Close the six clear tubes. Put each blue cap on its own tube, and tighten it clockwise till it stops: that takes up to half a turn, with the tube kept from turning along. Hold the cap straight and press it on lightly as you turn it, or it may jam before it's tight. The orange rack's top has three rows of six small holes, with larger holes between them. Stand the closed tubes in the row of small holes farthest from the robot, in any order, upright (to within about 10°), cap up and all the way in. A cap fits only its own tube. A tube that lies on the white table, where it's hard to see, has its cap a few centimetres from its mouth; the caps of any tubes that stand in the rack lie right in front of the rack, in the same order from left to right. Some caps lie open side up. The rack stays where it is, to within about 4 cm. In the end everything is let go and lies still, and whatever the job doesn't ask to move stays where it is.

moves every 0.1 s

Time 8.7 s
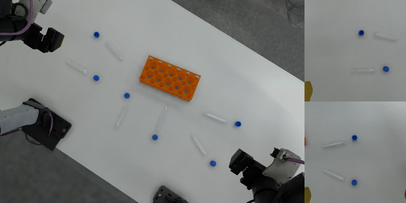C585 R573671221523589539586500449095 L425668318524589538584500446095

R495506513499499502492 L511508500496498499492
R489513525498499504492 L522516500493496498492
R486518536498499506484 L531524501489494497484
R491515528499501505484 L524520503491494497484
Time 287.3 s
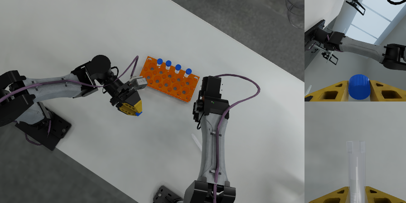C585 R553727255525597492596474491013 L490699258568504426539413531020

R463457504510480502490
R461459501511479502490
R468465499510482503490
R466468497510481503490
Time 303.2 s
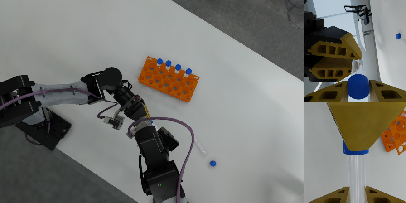C585 R510701241506591541567466566013 L499698250570506429507599515020

R499500496 L493495496506503492508
R500500496 L494495495505503493500
R500500496498501502490 L495496496505503493500
R501499497 L496495496503503495508
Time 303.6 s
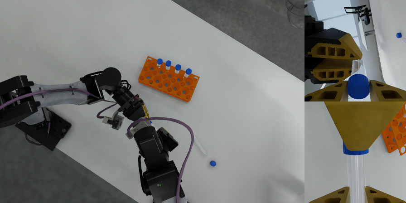C585 R509701241505591540568468566013 L498698250570506429510598518020

R502499497 L497495497502502496500
R502499498 L497495497501502497500
R503499498 L498495498
R503499498 L498495498
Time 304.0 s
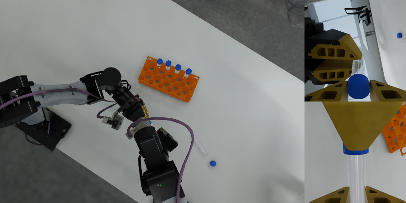C585 R509701240504592540568468566013 L498698250569506428512597519020

R503499498 L498495498
R503499499 L498495498
R503499499 L498495498
R503499499 L498495498
R503499499 L498495498
R504499499 L499496498
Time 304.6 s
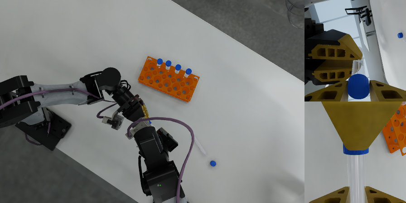C585 R509701240504592540568469566013 L498698249569506428513597520020

R503500499 L499496498
R503500499 L499496498
R504500499 L499496499
R504500499 L499496499
R503500499 L499496499
R504500499 L499496498
R504500499 L499496499
R504500499 L499496499
R504500499 L499496499
R505499502498494497490 L499496499
R507498504497486495490 L499496499
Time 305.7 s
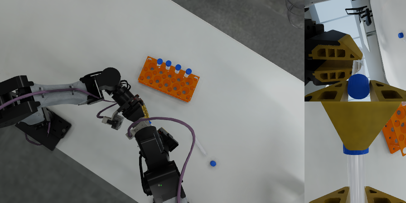C585 R509700240502592539567470568013 L498697249569505428513597520020

R508498506497480493490 L499497499
R508500508496477492490
R507503506496480492490 L499502499
R507503506496479491490 L499503499
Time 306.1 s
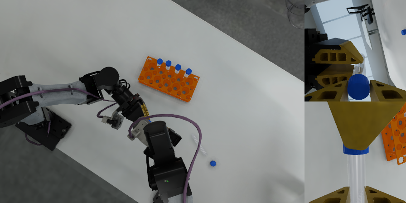C585 R510698243497593537556471577013 L498696250570504428516596521021

R507503506496477490490 L499503499499500503500
R506504505497479491490 L499504499499500503500
R505505503497485492490 L499504499498500504500
R504506501498490493490 L499505498498501504500
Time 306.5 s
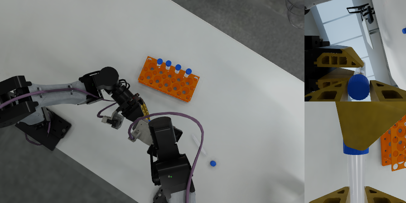C585 R511698245495593535543470585013 L498696250570504429518596522021

R504506500498493494490 L499505498498500505500
R504507500498494494490 L499505498498500505500
R504507500498495494490 L499505498497500505500
R504507500498496495490 L500506499497500505500
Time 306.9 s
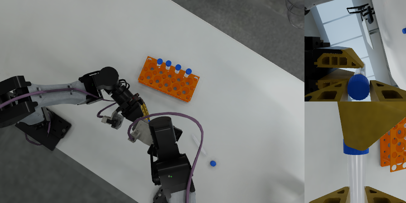C585 R511697245495593535540470586013 L498695250570504428518596523021

R504507500498496495490 L500506499497500505500
R504507500498496495490 L500506499497500505500
R504507500497496495490 L500506499497500505500
R504507499497496495490 L500506499497500505500
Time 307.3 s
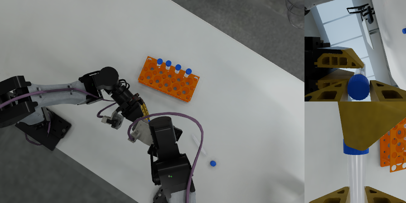C585 R511697245494593535540469586013 L498695250570504428518596523021

R504507499498497495490 L500505499497500505500
R504507500498497495490 L500505499498500505500
R504507500498497495490 L500505499498500504500
R504507500498497495534 L500505499498500504490
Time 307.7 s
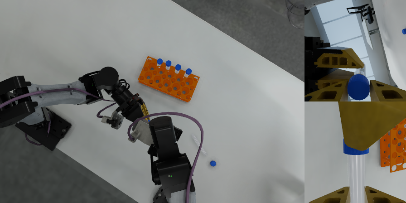C585 R511697245494593535540470587017 L497695250570504428517596522021

R504507500498497495534 L500505499498500504490
R505507500498497495525 L500505499498500504490
R504506500498498496500 L502506501498499504490
R503503500499499497500 L502506502499498504490
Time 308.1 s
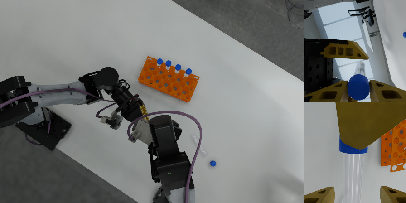C585 R512699245496594534537470588045 L497695249568504427517596521020

R502502500 L503506502499498503490
R502502500 L503506502499498503490
R501502500 L503506502499498503490
L503506502499498503490
L503506502499497503490
R501502500 L503506503499497503490
L503506503500497503490
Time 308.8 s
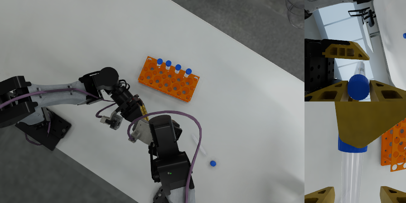C585 R512699245497594533536470588045 L497695249568504426517597520020

R502490495 L503506503500497503490
R504478491 L503506503500497503490
R511477490499503500500 L514504514497493508490
R517482491498505500500 L525502524494489513490
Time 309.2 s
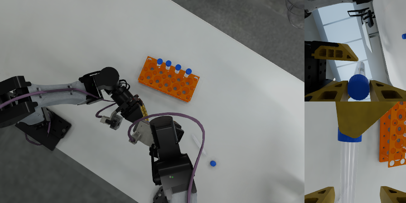C585 R514694244498595533538471588045 L497695249568504427514597519020

R517492491497505500500 L527501526494488513490
R522504492496506501507 L529503530493487516490
R526512495496508502507 L528511534491485520490
R528518496496509502500 L527513534491485521490
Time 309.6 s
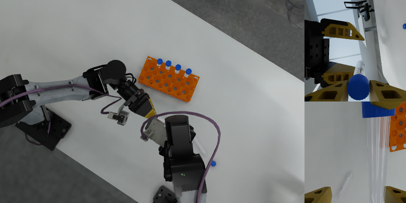C585 R521695242501596529545474586051 L504691254572506431507599516020

R528524494495509503500 L526513535491484521490
R527528490494509504500 L525512538491483520490
R529531487493510505500 L526510542492482519490
R528534482492510506500 L526508545493481518490
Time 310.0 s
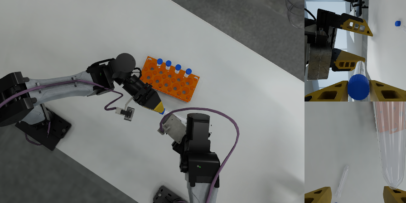C585 R533702243503596527556476579052 L509692260575513435488599506020

R525533480491510506500 L525505546494480517490
R525530485494510506500 L521510540492483519490
R514519493498505505500 L514517527492487517490
R514521491498506506500 L512518528492487517490
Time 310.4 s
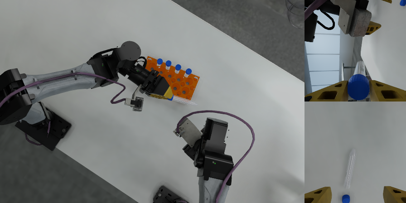C585 R543712235502599516568487572052 L515688270583518446479598500020

R515524489498507507500 L511518529492487518490
R520529484497510507500 L513513535491485518490
R521532480497511507500 L512511538491484519490
R518532480498510508500 L510513537490484520490
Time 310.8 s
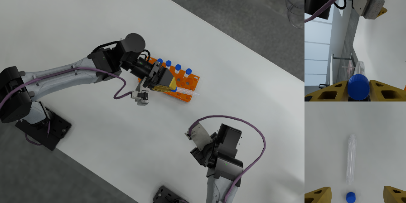C585 R550720230499599512576493564052 L518688277585524453468594491020

R516530481499510508500 L508515535491484520490
R512531483500509507500 L506516537489483522490
R509533484500507507500 L503516541488481524490
R503524490501504506500 L500515544487479525490
